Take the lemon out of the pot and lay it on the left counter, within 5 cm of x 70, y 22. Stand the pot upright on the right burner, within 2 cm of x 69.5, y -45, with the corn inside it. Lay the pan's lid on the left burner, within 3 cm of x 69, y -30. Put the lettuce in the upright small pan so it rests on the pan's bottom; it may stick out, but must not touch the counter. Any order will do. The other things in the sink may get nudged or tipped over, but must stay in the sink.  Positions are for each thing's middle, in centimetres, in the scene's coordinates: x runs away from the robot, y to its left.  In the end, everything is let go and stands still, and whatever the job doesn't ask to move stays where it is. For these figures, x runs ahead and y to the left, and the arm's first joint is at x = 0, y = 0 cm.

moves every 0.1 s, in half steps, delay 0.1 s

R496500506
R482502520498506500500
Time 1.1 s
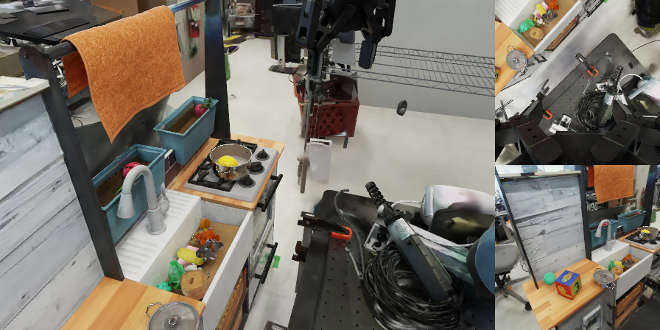C534 R532545377500600501589500545085

R464504544496512500500
R440510574492520502500
R416520608490530502500
R394534642488538502500
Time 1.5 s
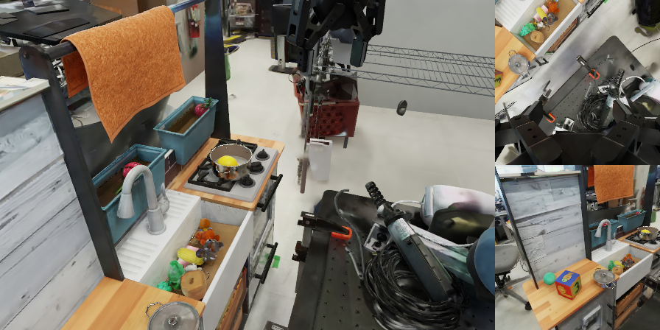C534 R529545379500600500590501543085

R376552676486546502500
R366576706482552502500
R394568666486542502500
R394592684484544502500
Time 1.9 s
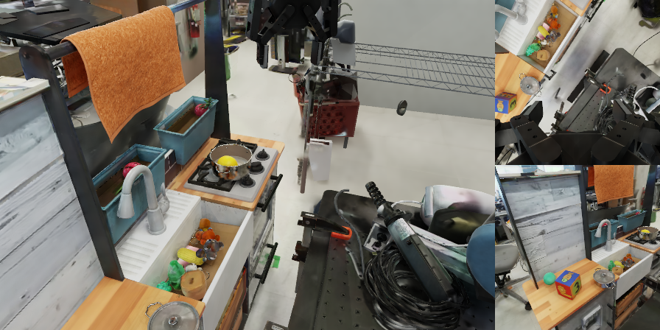C534 R514550399498600494597504526085

R394618702482548500500
R418602664486538500500
R414632686484544500500
R416662702482550500500
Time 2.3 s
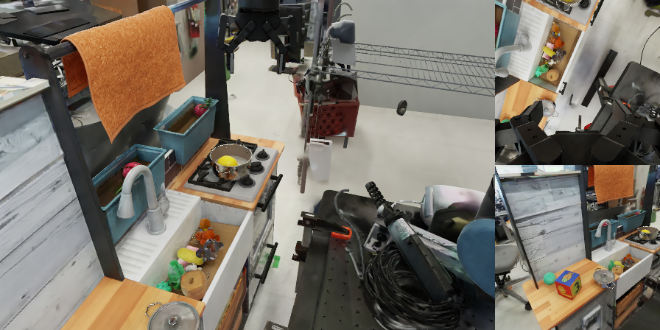C534 R502560419496599489599505510085

R436638662486540500500
R438670680484546500500
R446696684484548500500
R462662648486540500500
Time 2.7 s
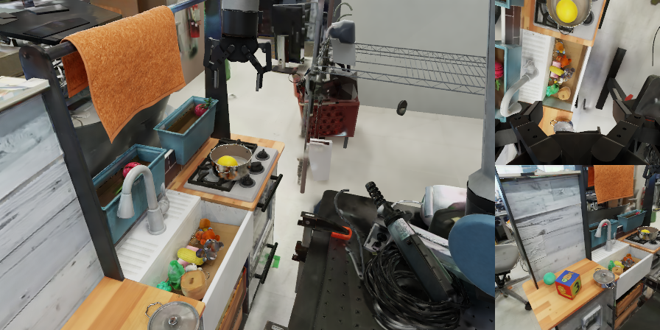C534 R492579442493598483599505490085

R468688654484542500500
R476704650484544500500
R486666618486534500500
R492680616486536500500
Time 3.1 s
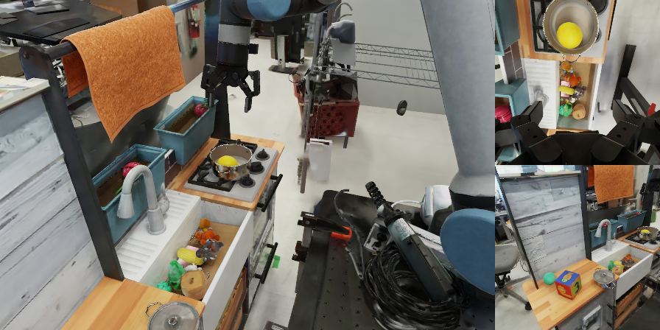C534 R486601460490597479596504473085

R498682606486534500500
R502680600486534498500
R506666586488530498500
R508630564490524498500
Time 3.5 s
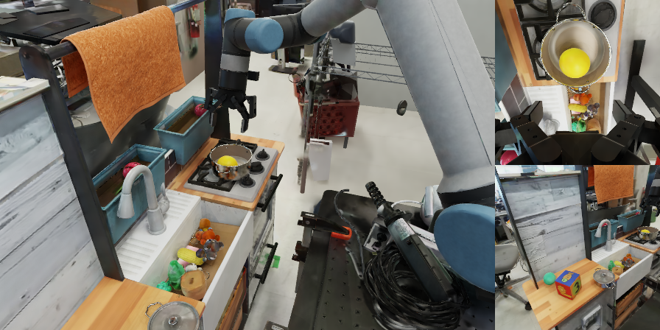C534 R485622473487596475591502460085

R510588542494516500500
R508554526496510500500
R508530514498506500500
R508518508
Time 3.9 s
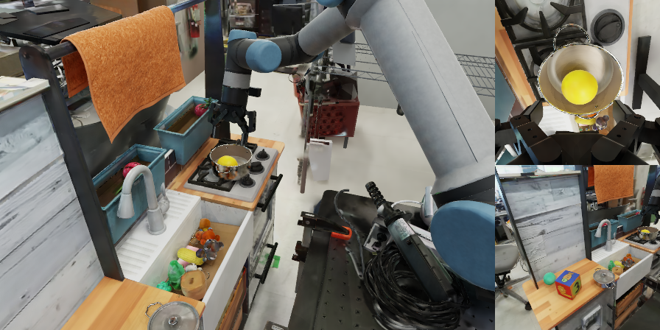C534 R485634479485595473588500453085

R508510506
R508508504
R506506504
R504504502
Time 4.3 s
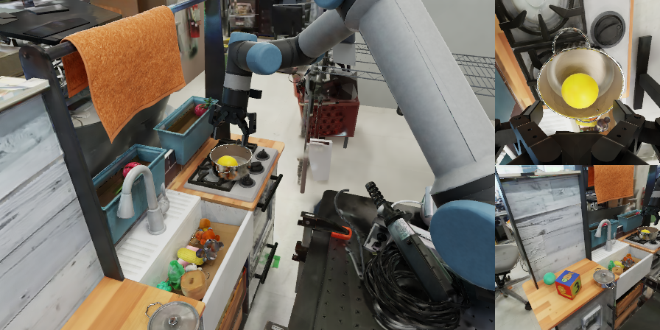C534 R486635480485595473588500452085

hold
hold
hold
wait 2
R500510494500502500482
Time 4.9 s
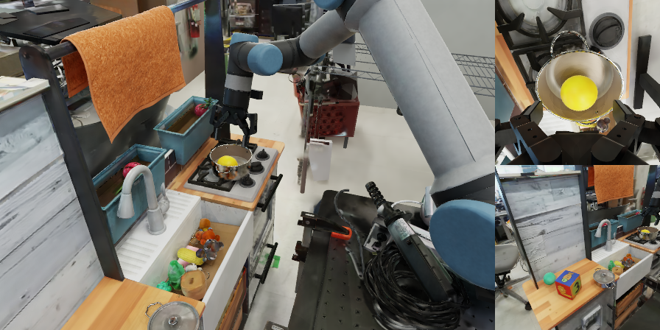C534 R486635480485595473587500452085

R498522492500504500482
R498524490500504500482
R498532488
R498538484500504500490
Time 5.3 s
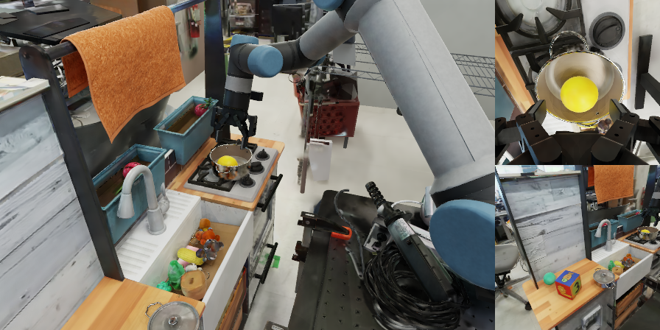C534 R486637480485595474587500450072

R496534484
R494538482
R492542482
R492536482
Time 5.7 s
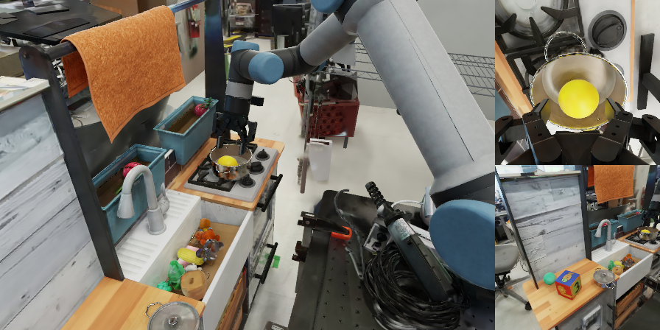C534 R486641479484595474586501449067

R490540480
R488542478
R488538478
R488528478
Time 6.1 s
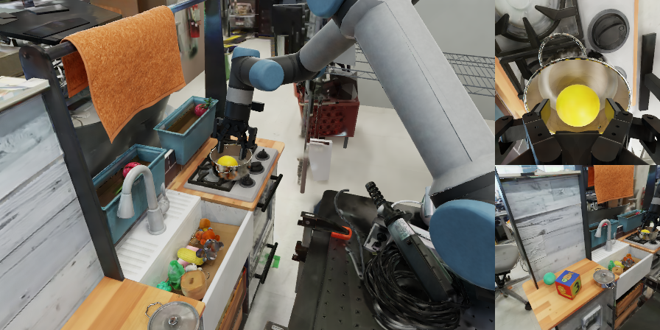C534 R486645479484595474586501448067

R488520480
R488512482
R488508484
R488506484498498500460
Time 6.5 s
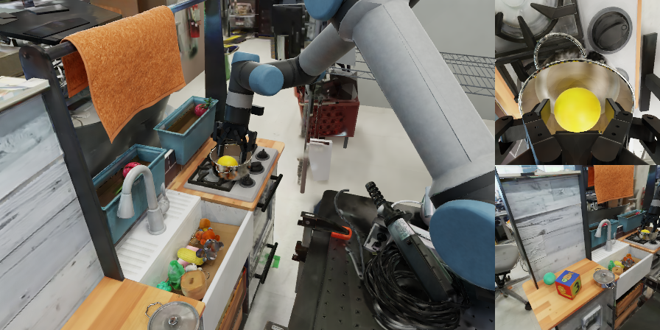C534 R486647478484595474585501448067

R488504484498498500460
R490504486498498500460
R492502488
R496502492500498500460
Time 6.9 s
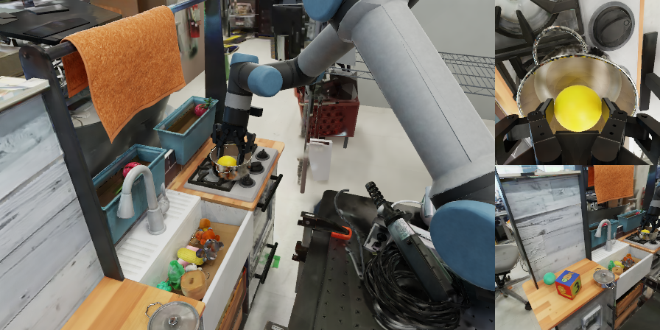C534 R485648477484595474586500448056

R500496496500498500460
R500496496500500500460
R502496498500500500460
R502496498
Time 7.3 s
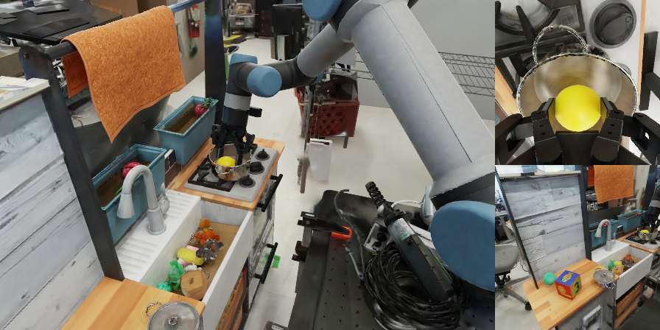C534 R485648476484595474586500449054

R502496500
R502496500
R502496502
R508464510
R514432520
R518400522
R520376526502504500490
R520364492502520500490
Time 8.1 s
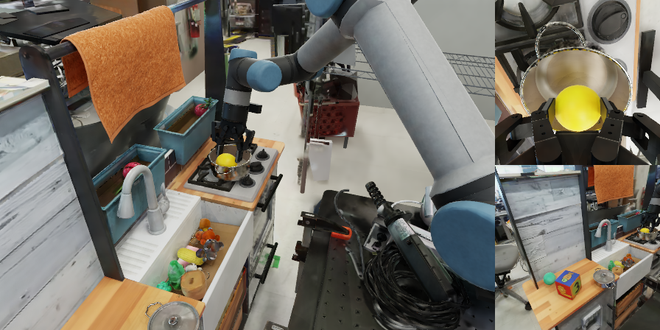C534 R485643476484595472586500449054

R520360458502536500490
R516366418502550500490
R514372388502558500490
R508376368502564500490
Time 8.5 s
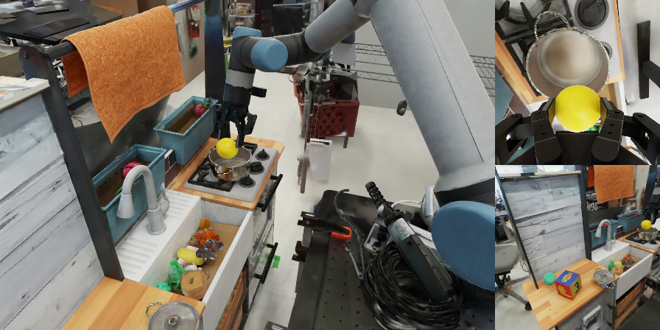C534 R486628471482595475580499440054

R504406394502550500490
R502408388502550500490
R502432420502536502490
R502450446502524502490
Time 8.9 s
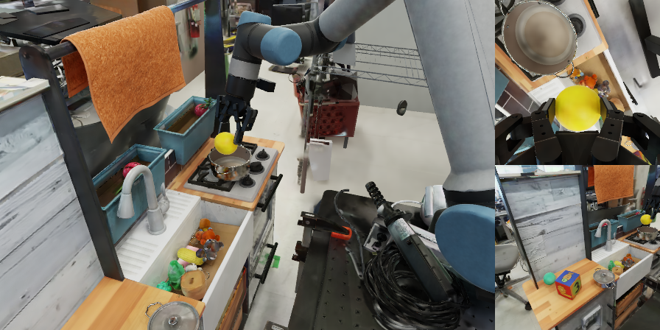C534 R487616456477595479564499423054

R502466470502514502490
R502478488502508502490
R502484498
R500488502
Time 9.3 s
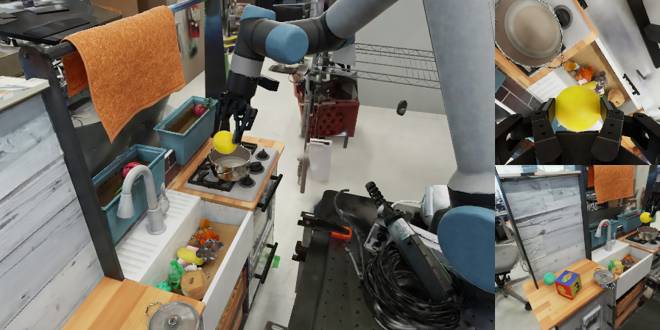C534 R487612451475595481558499419054

R500490504
R500494504
R502496504
hold
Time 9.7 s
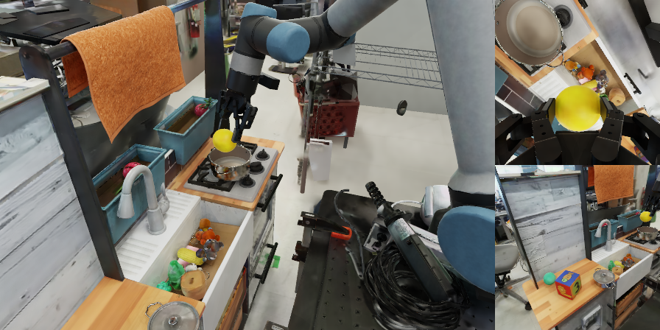C534 R487611451474595482557500418053

hold
hold
R502502502
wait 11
R498502500
R492506494500502498490
R480512482500506496490
R466518468500510494490
R448526450502514492490
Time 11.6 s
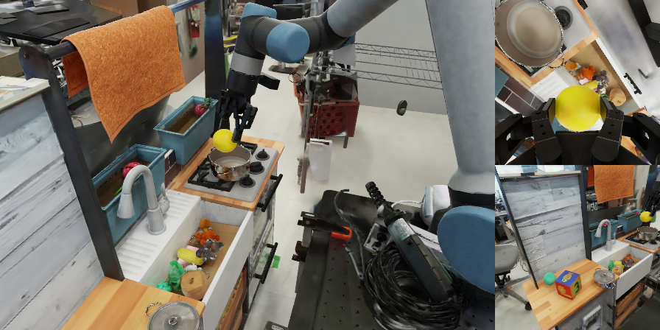C534 R486612451475595483556500417053

R430532432502520490490
R418540414502524488490
R406548396502528488490
R398554380504532488490
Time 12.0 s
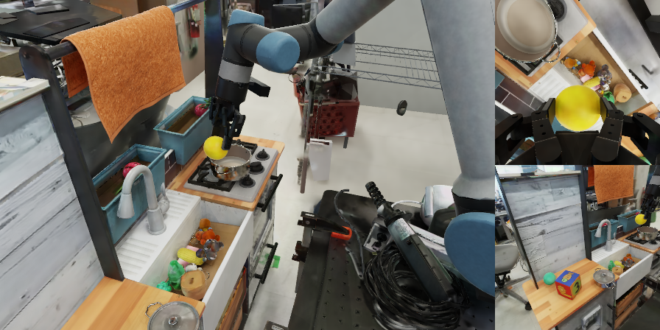C534 R480615446477596485549498413053

R394558366504534488490
R390562352506538490490
R390564338506540490490
R390564326506544492490
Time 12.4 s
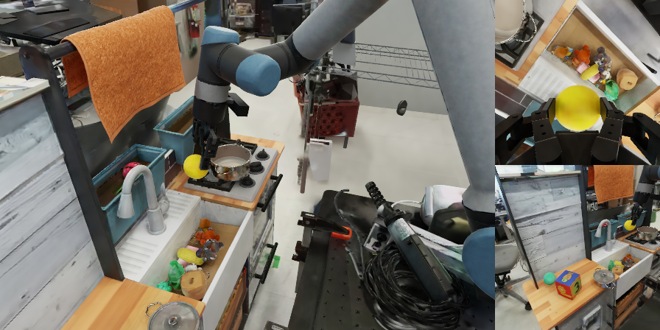C534 R468621433480597491535498406053

R394564316506546494490
R400564308506546498490
R406562302506548500490
R414560296506548504490
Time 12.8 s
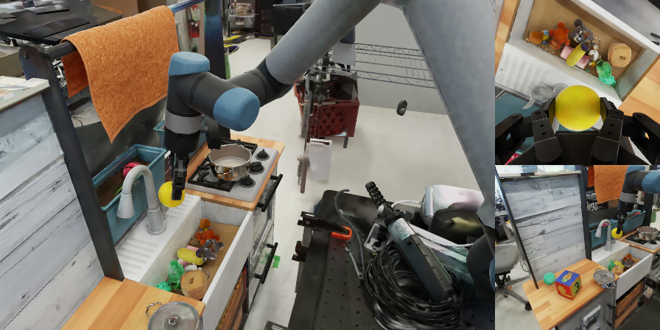C534 R455629413481598497515500401053

R424558294506548506490
R432556294504546508490
R442552298504544510490
R452548304502542510490
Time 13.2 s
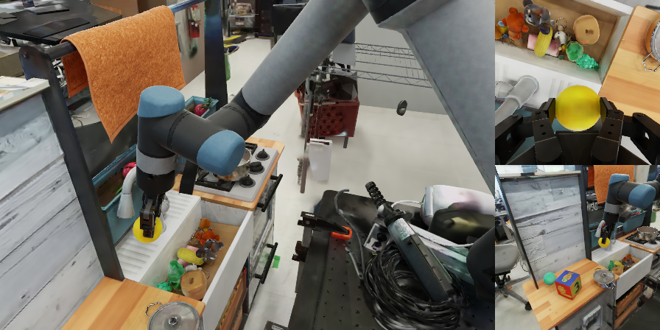C534 R445635391479598504494503400053

R462544314502540512490
R472540324500536512490
R480536338500532512490
R486530354498528512490
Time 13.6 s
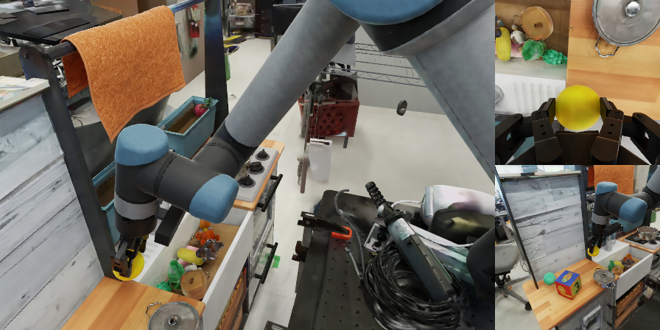C534 R440640371476597509476503403053

R490526374498524510490
R496520396498518508490
R498516420498512506490
R502512442498506504490
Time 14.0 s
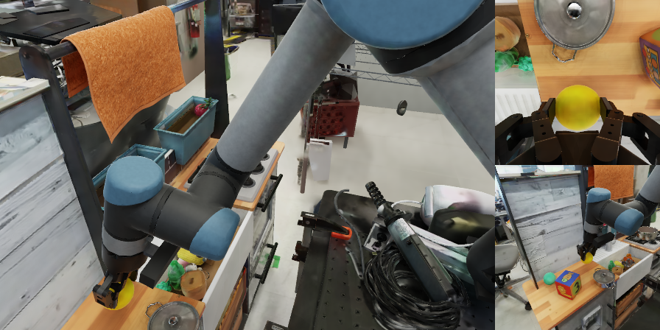C534 R438643358472595511465501406053

R502508458
R504506470
R504504476
R504504478
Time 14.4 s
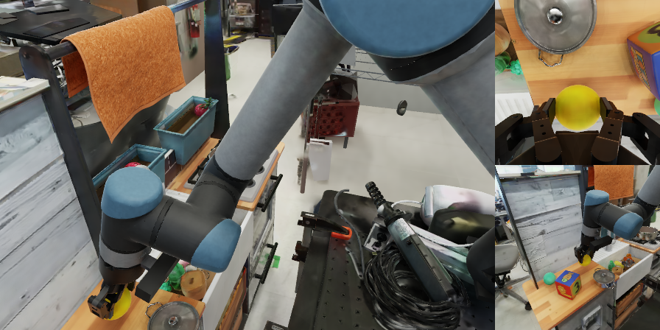C534 R438644354471595512462500407053

R504504480
R504502482
R504502486
R502500492
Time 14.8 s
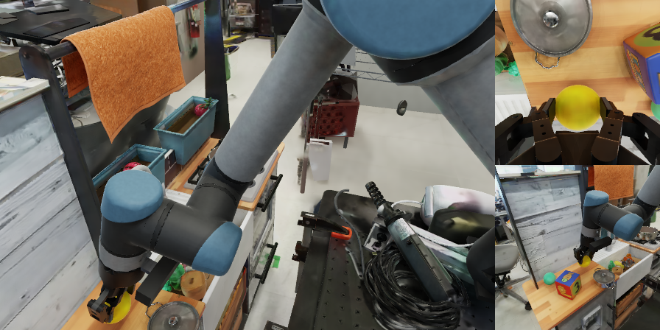C534 R438644352471595511463500407053

hold
hold
hold
R498498504
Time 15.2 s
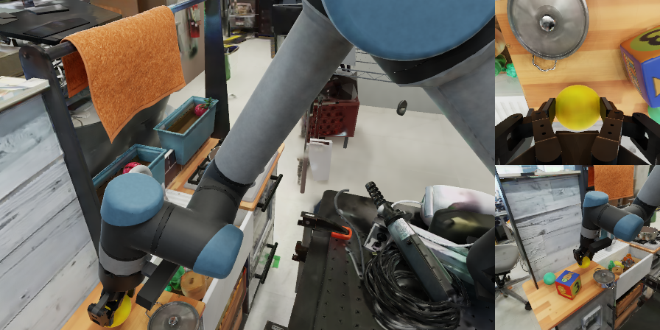C534 R438645351471595511464500407053

R500498504
R500498504
R500498504
R500498504
R500498504
R498498504
R498498504
R498498504
R498498504
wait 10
R492506504
R482512508
R480514510
R474520514
R472524516
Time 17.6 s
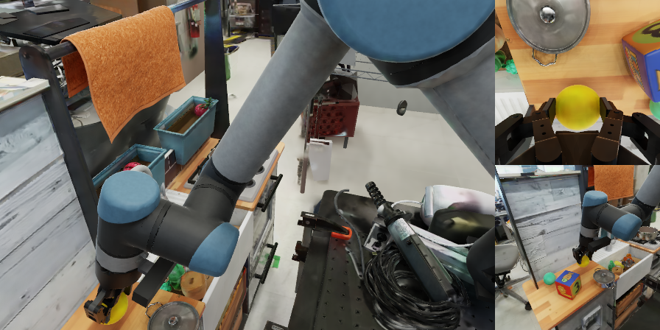C534 R436644352471595511464500407053

R474524514
R472528516
R472530516
R474528516
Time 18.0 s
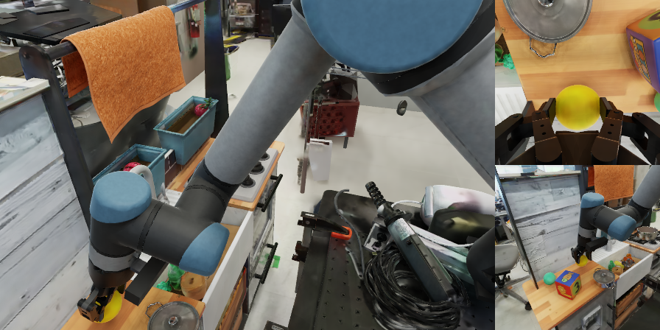C534 R432646354470595511464500407052

R476534514
R478538514
R484538510
R490544506
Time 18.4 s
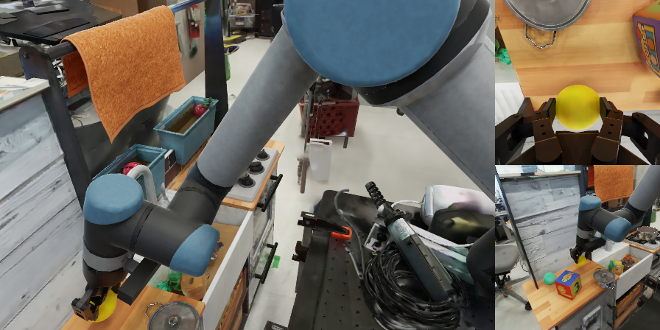C534 R429649356470595511464500407052

R496548504
R500546502
R502538500
R502528500
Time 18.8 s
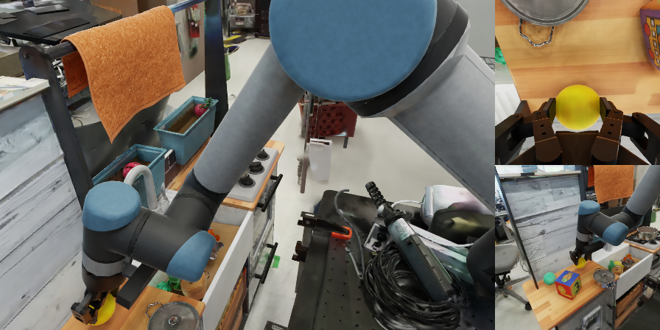C534 R428653357471595511464500407052

R502520500
R504516500
R504512500500500498523
R504510500500500498523
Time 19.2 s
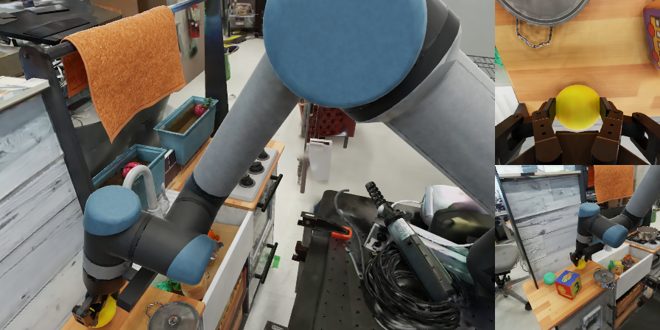C534 R427654357471595511464500407052

R504510500500500498523
R502508500500500498523
R514468494500500498523
R524430490500500500509
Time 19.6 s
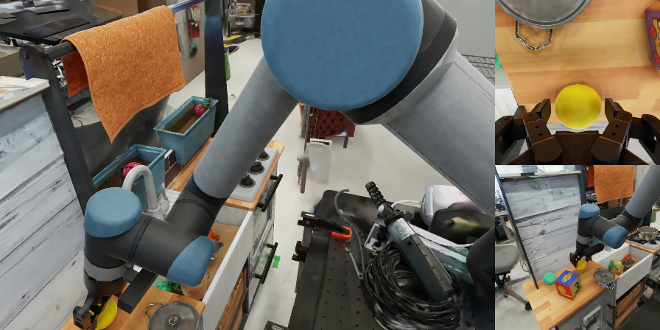C534 R428655357471595511464500407071

R542398500500508500465
R556376508498514500465
R572378530496526498465
R586384550494536496490
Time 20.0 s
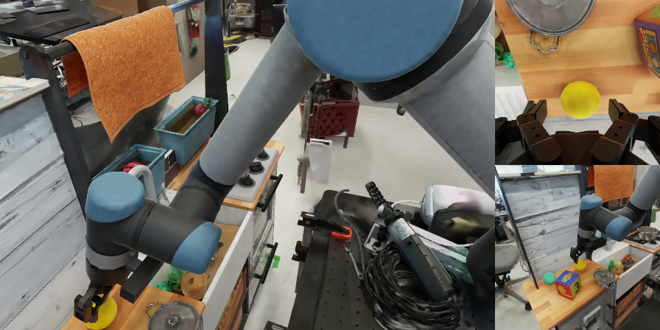C534 R432646357472595511461500408071

R596392566492542496473
R602400576490548496487
R580424560492538496500
R556446542494526498500
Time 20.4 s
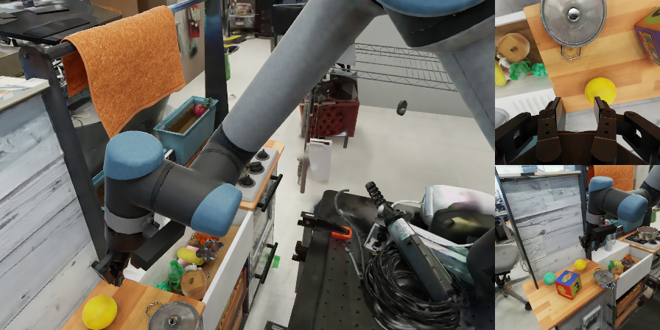C534 R442634364476596513447498415040

R532466522498516500500
R518480510498508500500
R510486504
R506490502
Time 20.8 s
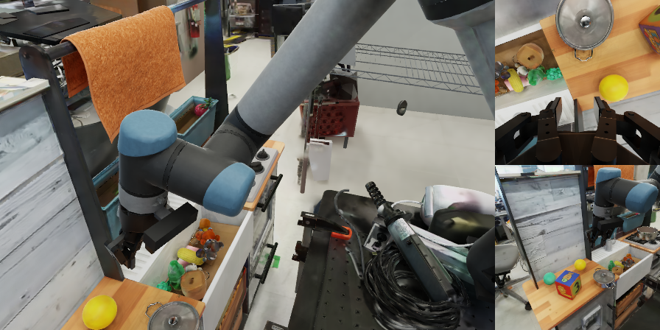C534 R447630368478597513440497420040

R504492500
R502494498
hold
hold
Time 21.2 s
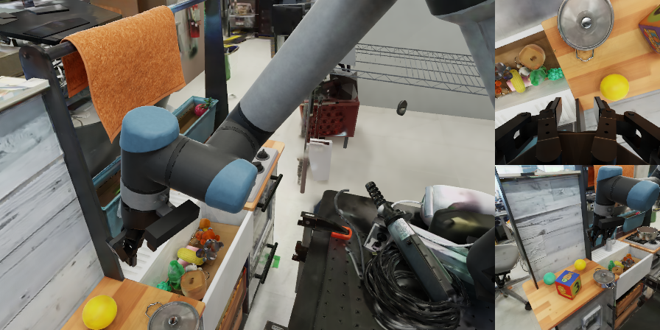C534 R448628368478597513439496421040

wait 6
R500504518500504500500
R506506570496520498500
R518512648492542494500
R542516738486570490500
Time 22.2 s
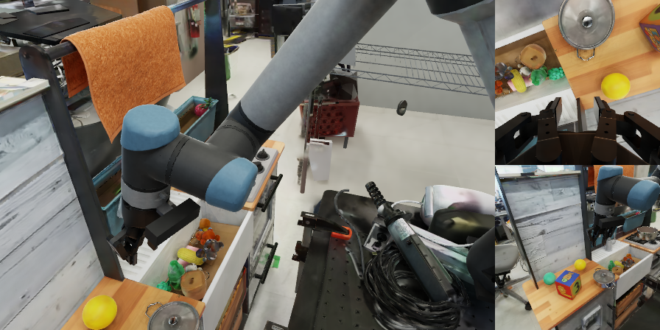C534 R448628370478597513437496422040

R540514714488562492500
R570516772484580490500
R560514708488562492500
R598516764484580490500
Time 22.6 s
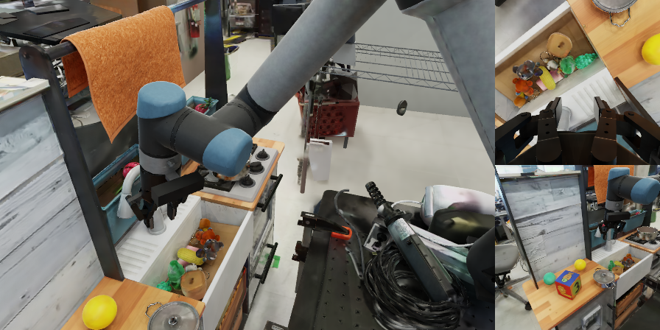C534 R453630397485598513419495442040

R582512704488562494500
R624514758484582492500
R602512700488564494500
R646514742484580492500
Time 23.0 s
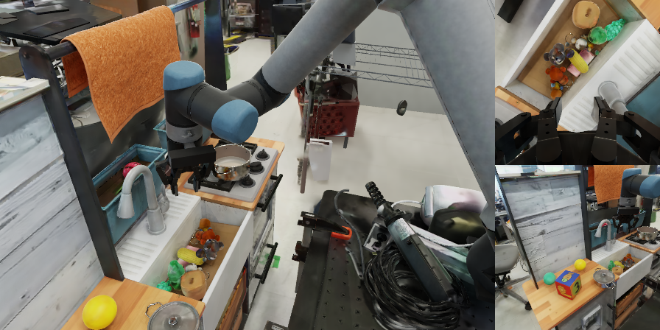C534 R463631424492599510405495468040

R618510686488562494500
R654510714484574494500
R622508660488558496500
R648508674486566496500
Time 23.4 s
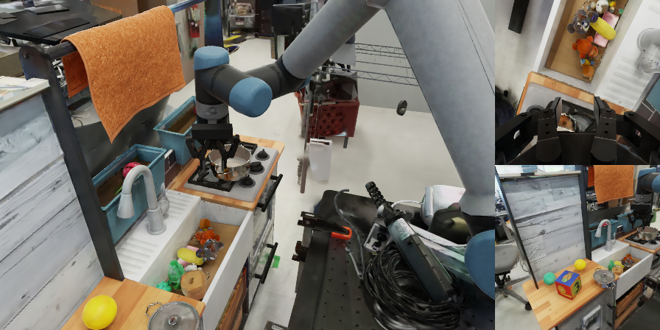C534 R478632449497600506400497496040

R654508664486564496500
R638508640488556496500
R604506602492540496500
R566504564494526498500
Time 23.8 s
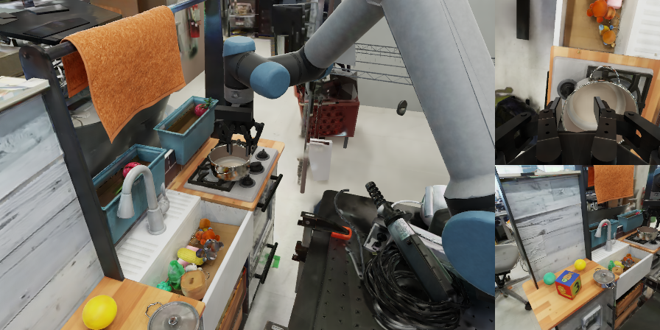C534 R495633468499600502402499522040

R538504536496514498500
R520502518498508500500
R512502510
R506502506
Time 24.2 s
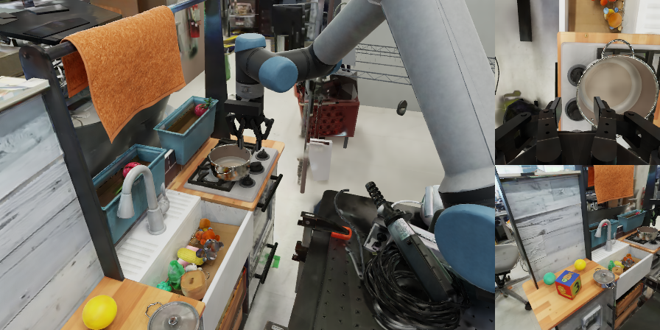C534 R501633473500600500404500529040

R504502504
R502502502
hold
hold
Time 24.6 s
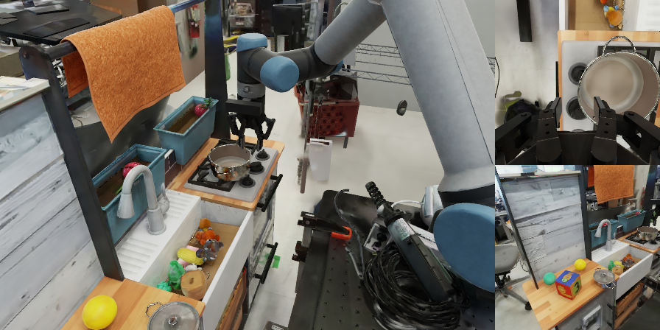C534 R502634474500600500405500530040

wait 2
R498512500
R496524500500498500500
R496528502
R496534502500496500500
R496538500
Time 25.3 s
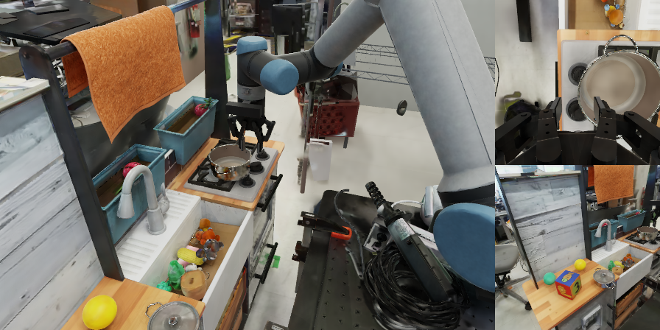C534 R502636474500600499405500530040

R496536500
R496538500
R496542500
R496536498
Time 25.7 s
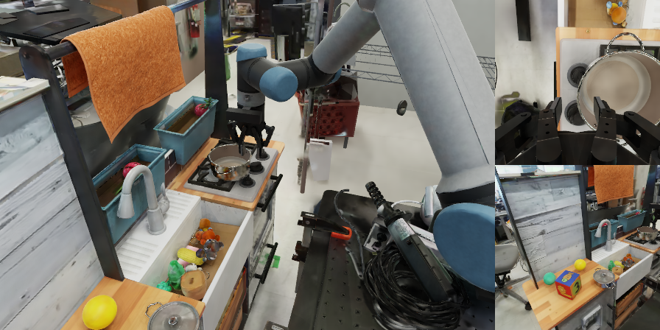C534 R501640474500600499404500529040

R496540498
R496542498
R498538498
R498528498
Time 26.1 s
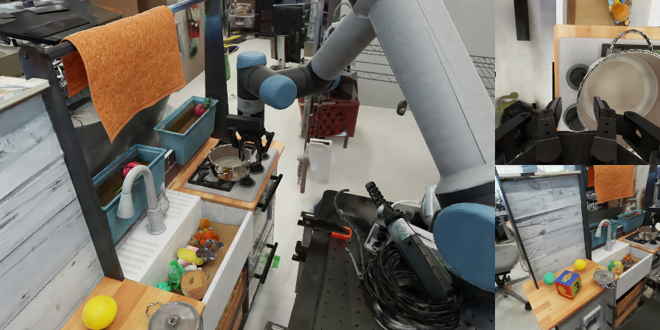C534 R501645474500600499404500529040

R498518498
R496508498500498500460
R496504498500498500460
R496502498500498500460
